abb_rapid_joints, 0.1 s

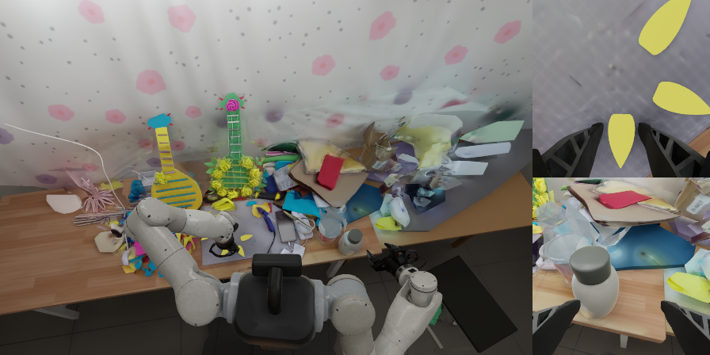R joints -128 -75 150 -121 7 29 73, 253 -410 155, 75 31 -58, 38 -93 0, 82. L joints 160 48 -116 -115 -122 32 25, 296 218 13, 0 0 -100, -57 -82 0, 35. Camera -153 11 1331, 53 2 -85, 3 -100 -1
T_ROB_R: MoveAbsJ [-127.8,-74.9,150.1,-121.0,6.9,29.2,72.7], vmax, fine, tool0;
T_ROB_R: g_MoveTo 82.4;
T_ROB_L: MoveAbsJ [159.6,47.8,-116.4,-115.0,-122.0,31.9,25.0], vmax, fine, tool0;
T_ROB_L: g_MoveTo 35.4;

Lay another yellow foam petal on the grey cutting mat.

T_ROB_L: MoveAbsJ [159.4,47.9,-116.1,-115.1,-121.9,31.4,25.0], vmax, fine, tool0;
T_ROB_L: g_MoveTo 37.2;
